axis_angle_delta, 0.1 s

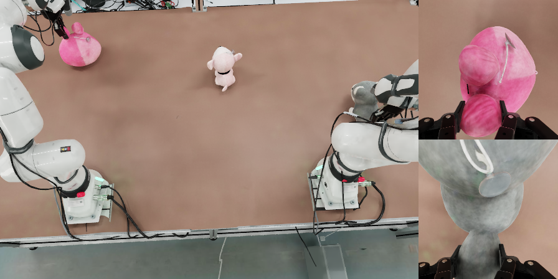R 188 -740 89, -15 1 -99, 26 -96 -5, 51. L 699 646 166, -1 0 -100, -96 -27 1, 50. Camera -313 6 1219, 38 -1 -92, -5 -100 -1

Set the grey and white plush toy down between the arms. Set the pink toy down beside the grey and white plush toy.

right position: 0.0 0.2 0.1; rotation: 0.16 0.02 0.99 0.4; gripper: 1.1
left position: -0.1 -0.1 0.1; rotation: -0.25 0.96 -0.17 0.2; gripper: 1.0
